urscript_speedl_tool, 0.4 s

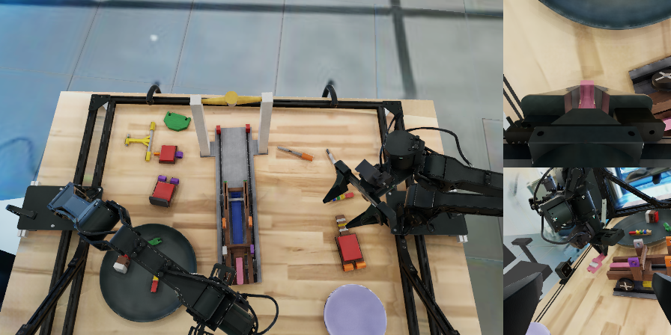R 210 799 246, -81 20 -54, -44 39 81, 79. L -77 987 57, -1 100 0, 32 1 95, 15. Camera 1037, 2 92 40, 100 -2 0

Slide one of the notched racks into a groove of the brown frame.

speedl(in_tool([0.000, 0.000, 0.000, 0.00, 0.00, 0.00]), a=5) # right
rq_move(3) # right
speedl(in_tool([0.010, -0.014, -0.010, 0.01, 0.00, -0.70]), a=5) # left
rq_move(255) # left
